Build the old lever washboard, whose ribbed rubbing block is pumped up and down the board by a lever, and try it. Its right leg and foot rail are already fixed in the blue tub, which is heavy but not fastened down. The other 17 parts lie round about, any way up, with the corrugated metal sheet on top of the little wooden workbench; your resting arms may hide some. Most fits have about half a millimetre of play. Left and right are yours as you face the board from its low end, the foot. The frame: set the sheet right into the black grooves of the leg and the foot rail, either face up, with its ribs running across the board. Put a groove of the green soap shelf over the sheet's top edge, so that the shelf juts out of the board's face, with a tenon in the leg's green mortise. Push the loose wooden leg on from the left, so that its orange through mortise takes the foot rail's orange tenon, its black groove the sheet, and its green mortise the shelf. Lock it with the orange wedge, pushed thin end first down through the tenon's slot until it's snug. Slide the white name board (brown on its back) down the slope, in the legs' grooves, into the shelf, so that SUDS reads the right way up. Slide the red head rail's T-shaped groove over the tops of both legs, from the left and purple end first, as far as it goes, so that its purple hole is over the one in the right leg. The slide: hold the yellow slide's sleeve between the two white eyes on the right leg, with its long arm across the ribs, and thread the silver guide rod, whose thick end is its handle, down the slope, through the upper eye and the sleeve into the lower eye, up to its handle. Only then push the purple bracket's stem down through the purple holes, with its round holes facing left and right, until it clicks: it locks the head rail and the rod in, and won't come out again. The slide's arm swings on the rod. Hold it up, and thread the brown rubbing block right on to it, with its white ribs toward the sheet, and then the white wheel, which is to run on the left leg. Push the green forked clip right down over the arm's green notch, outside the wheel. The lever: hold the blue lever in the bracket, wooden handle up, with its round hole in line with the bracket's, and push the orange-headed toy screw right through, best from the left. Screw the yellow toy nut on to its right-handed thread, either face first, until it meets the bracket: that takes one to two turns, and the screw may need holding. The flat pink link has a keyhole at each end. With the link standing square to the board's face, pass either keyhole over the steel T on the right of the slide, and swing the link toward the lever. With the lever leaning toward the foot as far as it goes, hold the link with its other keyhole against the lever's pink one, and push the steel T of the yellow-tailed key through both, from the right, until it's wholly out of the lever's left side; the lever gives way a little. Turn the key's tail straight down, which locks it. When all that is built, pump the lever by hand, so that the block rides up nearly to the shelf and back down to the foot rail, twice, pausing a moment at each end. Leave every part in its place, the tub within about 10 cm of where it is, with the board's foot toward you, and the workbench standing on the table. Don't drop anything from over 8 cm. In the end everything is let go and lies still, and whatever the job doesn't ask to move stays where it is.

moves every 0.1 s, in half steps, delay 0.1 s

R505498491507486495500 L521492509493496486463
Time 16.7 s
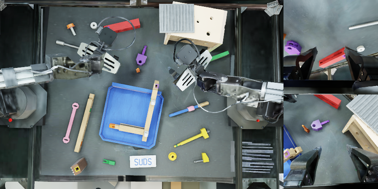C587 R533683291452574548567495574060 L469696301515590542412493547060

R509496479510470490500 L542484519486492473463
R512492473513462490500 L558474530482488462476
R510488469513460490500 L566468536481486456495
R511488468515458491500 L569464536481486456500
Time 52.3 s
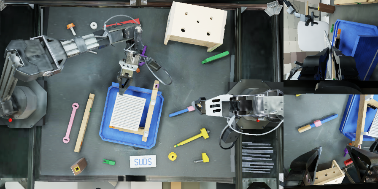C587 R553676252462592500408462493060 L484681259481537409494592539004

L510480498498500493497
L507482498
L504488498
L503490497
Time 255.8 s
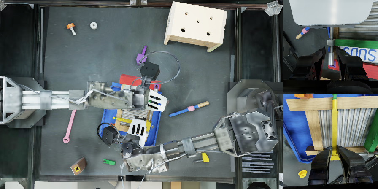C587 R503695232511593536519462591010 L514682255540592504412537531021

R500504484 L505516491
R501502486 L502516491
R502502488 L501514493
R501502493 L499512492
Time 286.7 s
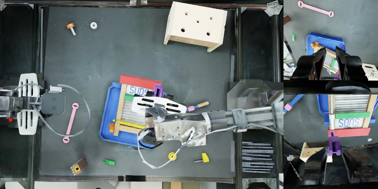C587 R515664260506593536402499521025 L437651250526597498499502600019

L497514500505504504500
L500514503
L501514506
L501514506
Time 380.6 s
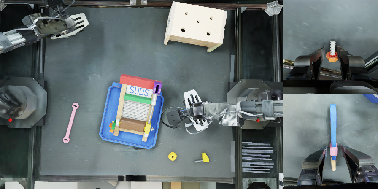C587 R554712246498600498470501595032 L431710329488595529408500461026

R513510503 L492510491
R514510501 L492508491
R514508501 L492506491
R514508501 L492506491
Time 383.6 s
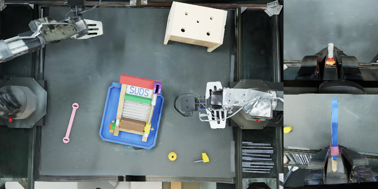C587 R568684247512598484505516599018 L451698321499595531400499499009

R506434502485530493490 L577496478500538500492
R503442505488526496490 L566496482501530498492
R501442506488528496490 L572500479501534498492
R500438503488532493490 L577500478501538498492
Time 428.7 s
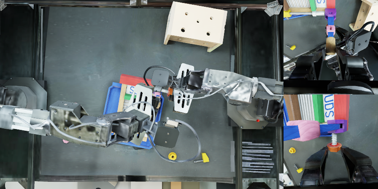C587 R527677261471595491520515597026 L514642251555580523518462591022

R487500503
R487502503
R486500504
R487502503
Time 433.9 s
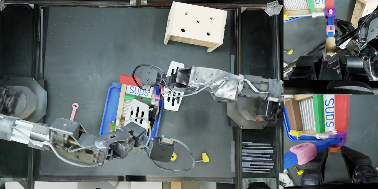C587 R521677262473596491519514597026 L512645245558572538515445582022

R487498503 L495520475529502496490
R487498503 L496522476529500496490
R487498503 L496524473531500497490
R487498503 L498516483523502498490
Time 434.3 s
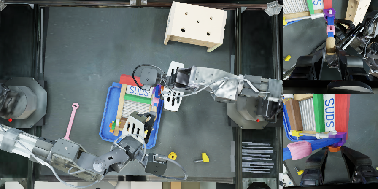C587 R521677262473596491519514597026 L512648241560564548514432572022

R487498503 L497514487517500498490
R489500504 L498514490517500498490
R489498504 L497516487518500497490
R487498503 L497516487518500497490
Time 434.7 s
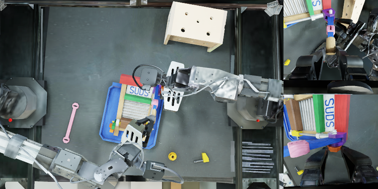C587 R521677262473596491519514597026 L511650239561559553513426566022

R487498503 L499516489517500498490
R489500504 L499516489518500500490
R487498503 L499514492514500499490
R487498503 L499510494510500500490
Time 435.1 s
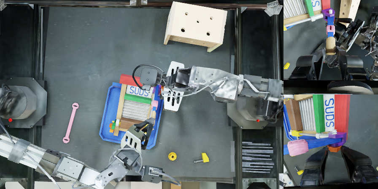C587 R521677262473596491519514597026 L511652237562554558512421560022

R487498503 L500504497506500499490
R489498504 L498504499
R489500504
R487498503
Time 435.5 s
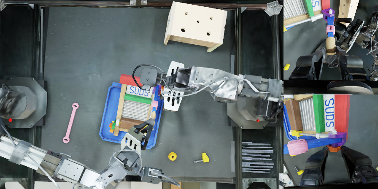C587 R521677262473596491519514597026 L511653237562553558512421560021

R487498503
R489500504
R489500504
R489500504
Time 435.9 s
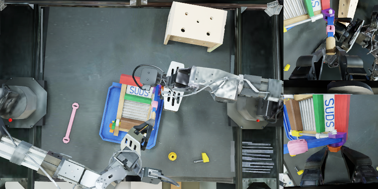C587 R521677262473596491519514597026 L511653237562552559512420559021

R489500504
R487498503
R494498501500502500490
R502498501
R503496500
R502498501500500500514 L500500500500500500514
R502498501500500500509 L500500500500500500509
R502498501500500500507 L500502500500500500507
hold
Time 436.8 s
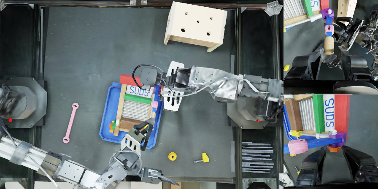C587 R521677262473596491519514597034 L511653237562551559512419558030

hold
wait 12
R509470502 L481484482
R516442505502498501500 L461470463497500500500
R515444507 L461468463
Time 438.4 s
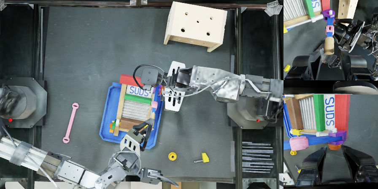C587 R523673262474596491519514597034 L509653235561552559512420558030

R517452504506488502500 L456474459487504497511
R522458502509480502500 L453482459478506498511
R523466498512468504500 L457500455467508499507
R523480493515462504500 L465520451460510498500
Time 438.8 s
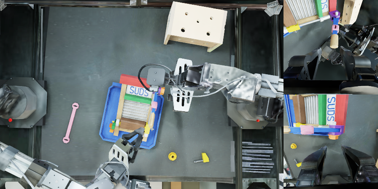C587 R526665262473596492507510599034 L501651227563558552514426566041

R525492492517458504500 L479538449456512497500
R530502486517456501500 L492548450454512499500
R528506484516458503500 L506556451456512500500
R528508484514460501500 L517558460457510499500
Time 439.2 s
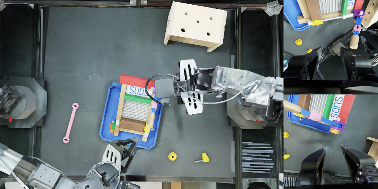C587 R530662261471596495481499598034 L499661217566569530520446582041

R522510489510470500500 L519542474468506497500
R519512490508474499500 L526548477472506500500
R519514490511472499500 L533562475473508501500
R520514488511472499500 L537566474473508501500
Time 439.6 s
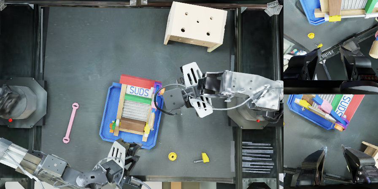C587 R534662260470595496464492593034 L503669211567573513523463590041

R520516488511472499500 L541566475473506501500
R520516488511472499500 L545568477473506501500
R520518488511470499500 L549568475473506501500
R513516490507480498500 L537544486482504500500
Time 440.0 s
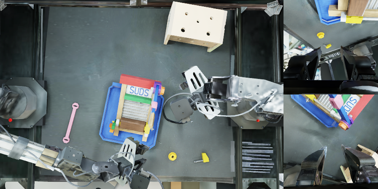C587 R537663259469595498448485584034 L509682206566575498527478594041

R515518491507480498500 L541538484484504497500
R518518491508478499500 L549540478480504496500
R520520488510472498500 L557552477477506497500
R513518490505480497500 L546532488484504497500
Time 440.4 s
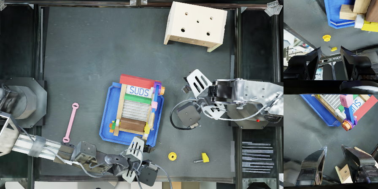C587 R539663258468595499438480575034 L515692202566575488530489595041

R515520491507480498500 L550530489485502496500
R518522491507478498500 L555536483483504496500
R520524488510474498500 L564548482480504496500
R513522490507480498500 L550528492485500496500
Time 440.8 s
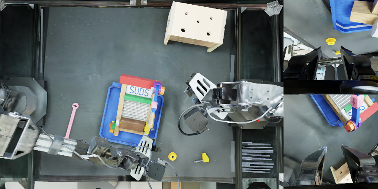C587 R541664258467594499429475565034 L523701199565573480534497594041

R517524488510474498500 L531506500490498497500
R524528489513466497500 L518488500495500496500
R530532486516458500500 L514484501
R530534486516456500500 L515486504
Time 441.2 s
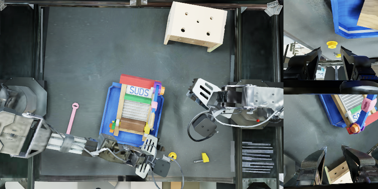C587 R544666256465594500418469548034 L525703198564573477533501594041

R530538486517456498500 L513486503
R530538486517458498500 L512486504
R530540486515460497500 L511486506
R529538487513464497500 L506490502
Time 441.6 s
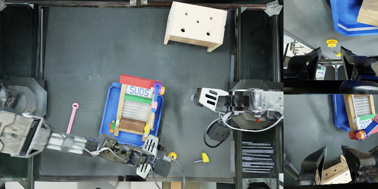C587 R549669254462593500410463521034 L526702199565572477533500594041

R522536489511470496500 L503494500
R518534491508478496500 L501496498
R515532491507482495500
R516530493507482495500
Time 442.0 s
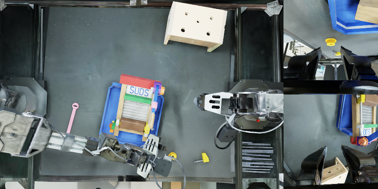C587 R551672253461592500408461505034 L527702199566572477533500595041

R518532491507482495500
R518532491507482495500
R514528493505488494500
R508522496502494494500
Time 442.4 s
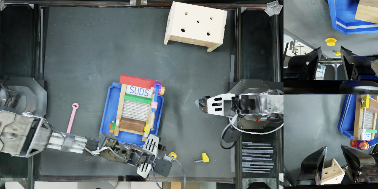C587 R553674253460592500409460494034 L527702199566572477533500594041

R505520497501498493500
R505520497501498493500
R505520497501498493500
R505520497501498493500
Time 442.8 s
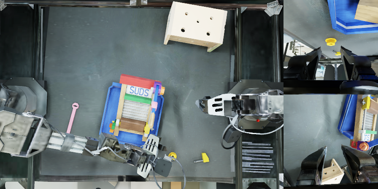C587 R553674253460592500409460493034 L527702199566572477533500594041

R505516497499500494500
R504510498
R501506498
hold
